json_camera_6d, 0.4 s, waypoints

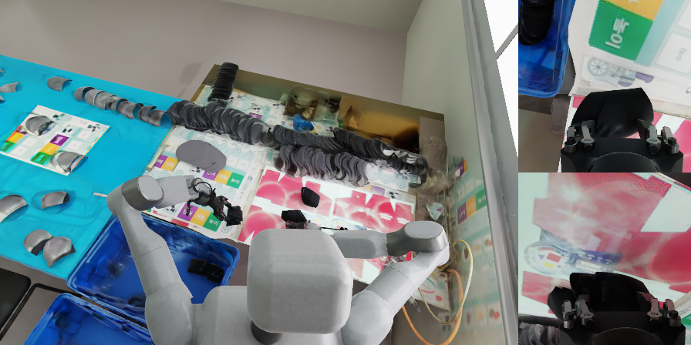R 167 221 1347, -7 -10 99, -100 7 -7, 66. L -127 195 1355, 50 50 71, 4 -83 56, 61. Camera 1332, 1 -56 -83
{"right": {"position": [0.167, 0.221, 1.347], "rotation": [0.059, 0.993, 0.102, -0.996, 0.066, -0.066], "gripper": 0.066}, "left": {"position": [-0.127, 0.195, 1.355], "rotation": [-0.868, 0.246, 0.432, 0.041, -0.830, 0.556], "gripper": 0.061}}

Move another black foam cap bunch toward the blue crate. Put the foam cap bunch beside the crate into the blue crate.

{"right": {"position": [0.168, 0.219, 1.346], "rotation": [0.059, 0.993, 0.102, -0.996, 0.065, -0.066], "gripper": 0.025}, "left": {"position": [-0.129, 0.198, 1.354], "rotation": [-0.869, 0.250, 0.427, 0.038, -0.827, 0.560], "gripper": 0.020}}
